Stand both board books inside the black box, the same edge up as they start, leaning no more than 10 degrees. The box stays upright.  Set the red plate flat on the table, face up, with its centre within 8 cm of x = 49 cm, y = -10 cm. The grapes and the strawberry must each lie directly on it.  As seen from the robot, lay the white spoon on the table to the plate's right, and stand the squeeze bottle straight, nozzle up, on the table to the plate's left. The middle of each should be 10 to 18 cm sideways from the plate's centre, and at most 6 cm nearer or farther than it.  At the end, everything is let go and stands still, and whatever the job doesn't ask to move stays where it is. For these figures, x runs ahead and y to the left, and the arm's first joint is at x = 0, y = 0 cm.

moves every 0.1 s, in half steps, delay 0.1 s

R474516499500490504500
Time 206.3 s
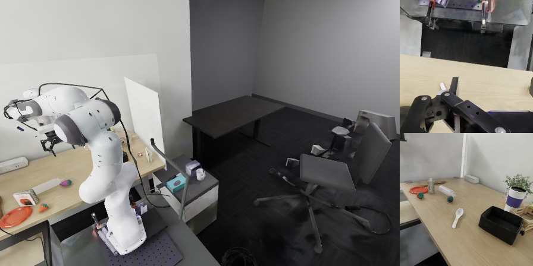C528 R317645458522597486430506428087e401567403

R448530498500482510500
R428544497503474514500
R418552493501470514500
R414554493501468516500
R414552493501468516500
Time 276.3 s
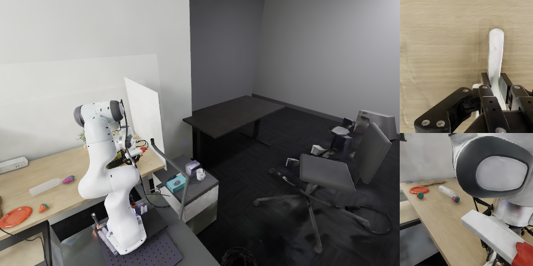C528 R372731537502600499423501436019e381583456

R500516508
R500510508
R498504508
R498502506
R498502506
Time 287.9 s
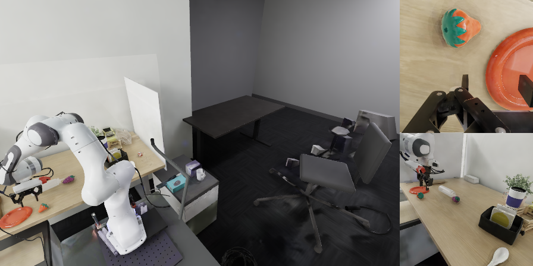C528 R245727442492598484444483419065e343592432

R476534499
R478530499
R478528501
R478528501
R480530501
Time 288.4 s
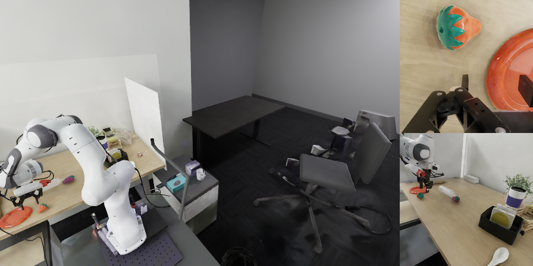C528 R244731441492598484444483419065e341595433

R480526501
R482520503
R482514503
R482510505
R482508505
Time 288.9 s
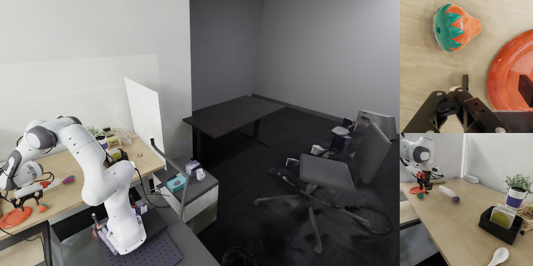C528 R244733441492598484444482419065e340596433

R484508505
R488510504
R492508504
R496504502
hold
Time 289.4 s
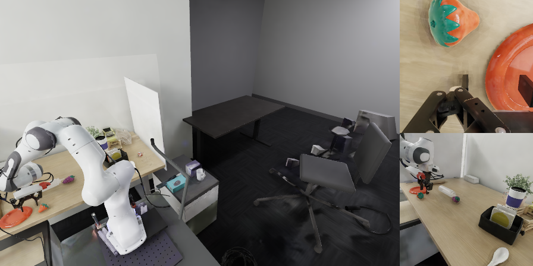C528 R242734441490598486443483419065e339597433

hold
hold
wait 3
R502498500500500498460
R502498500500500498460
R502498500500500498460
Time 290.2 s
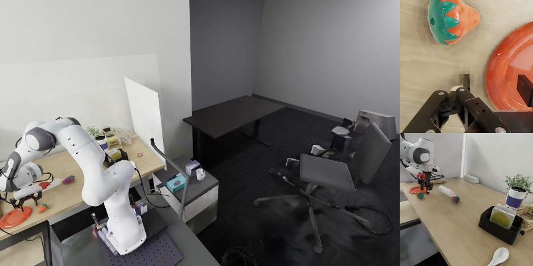C528 R242734441490598486443483419052e338597433

R502500500500500498460
R502500500500500498460
R502500500500500498467
R504500500500500498477
R504500500498500498479
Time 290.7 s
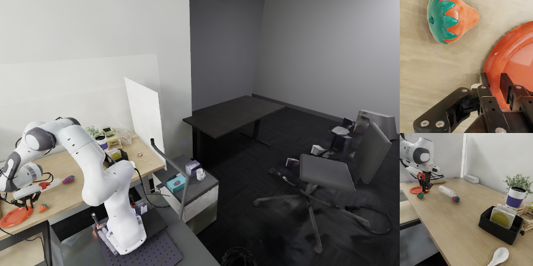C528 R241734441490599486443483420021e338597433

R504500500498500498479
R504500500498500500479
hold
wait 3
R510456506
R516412509
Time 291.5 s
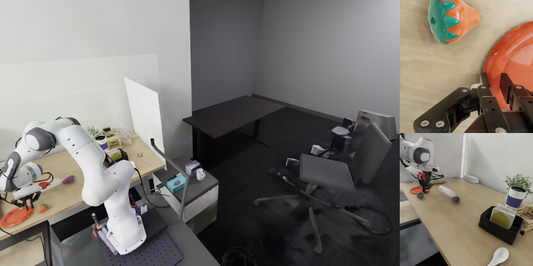C528 R242733442491599486443483420021e341594433

R547392530
R576384549
R586414549
R581444537
R565470520
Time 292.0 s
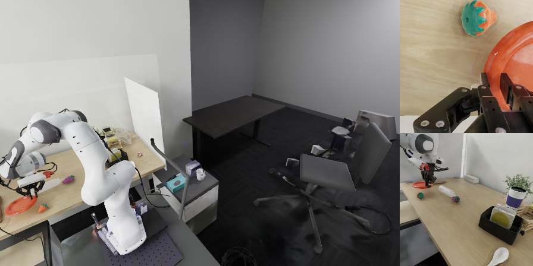C528 R250718452491599486442484421021e349587433

R548484506
R536488499
R526488499
R522486499
R520486501
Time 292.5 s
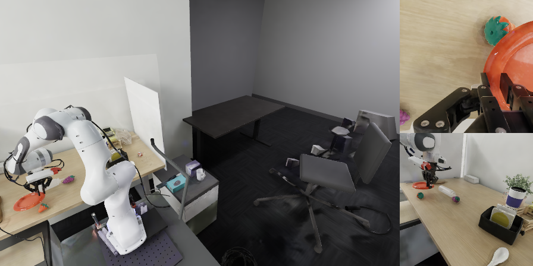C528 R258717455492599486442484420021e354584433

R518486503
R518484503
R512486500
R508486496
R504488492
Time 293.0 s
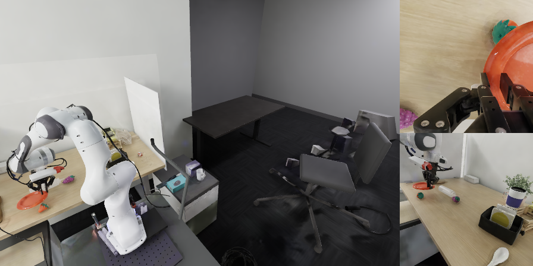C528 R260717457492599486442484420021e355583433

R502488492
R502488492
R502488492
R502490494
R500494496
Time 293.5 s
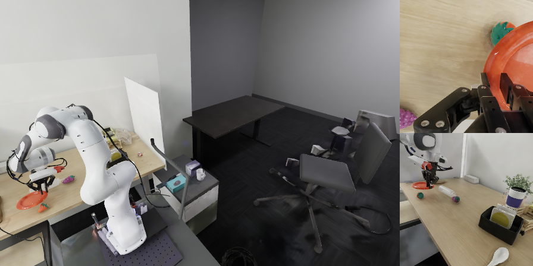C528 R260716456491598485443483420021e356582433

R500498500
hold
R496502502
R496502502
R496502500
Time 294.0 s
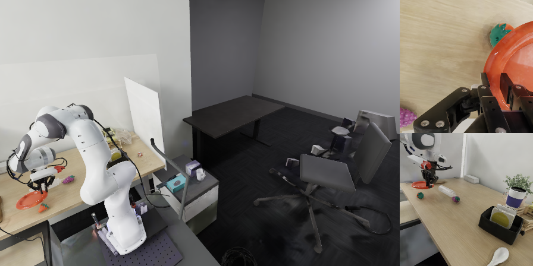C528 R260715456490598485443482420021e357581433

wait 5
R521502519
R545502538
R566500554
R558496546
R564492546
